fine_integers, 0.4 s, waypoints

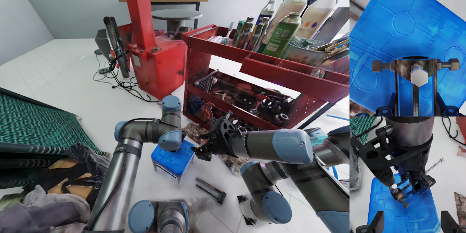R 230 50 438, 45 54 -71, 76 -64 0, 73. L 318 156 292, 0 1 -100, 0 100 1, 47. Camera -8 160 893, 66 -3 -75, -5 -100 0
22957,4992,43827,-23921,-11125,-9881,7292,31805,15647,29229,-15,-31407,-143,4749

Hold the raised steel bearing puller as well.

22965,4994,43844,-23919,-11126,-9882,7252,31802,15646,27244,-7,-31422,-142,751
